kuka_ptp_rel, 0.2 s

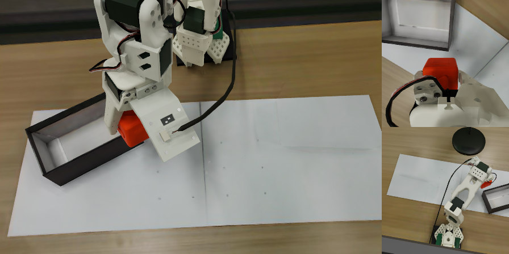R joints 29 -8 -1 89 -29, 178 -109 115, 15 -11 -98, -45 87 -17, 46. Camera 347 -49 435, -41 2 -91, 12 99 -3

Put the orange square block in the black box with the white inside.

PTP_REL {A1 6.78, A2 5.03, A3 -5.08, A4 -0.36, A5 1.60}
GRIP(25.3)
